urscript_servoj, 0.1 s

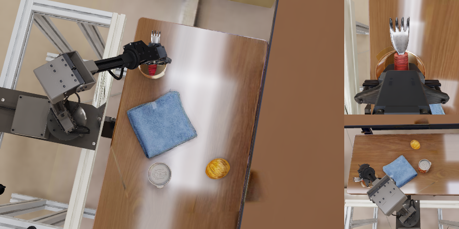R joints 42 10 36 18 40 -63, 188 212 38, -5 20 -98, 100 3 -4, 24. Camera 291 -103 1170, -2 15 -99, 99 16 0
servoj([0.7398, 0.1688, 0.6214, 0.3119, 0.6931, -1.0908])
rq_move(135)

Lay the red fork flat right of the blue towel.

servoj([0.7544, 0.0324, 0.5134, 0.2481, 0.8766, -0.9659])
rq_move(165)
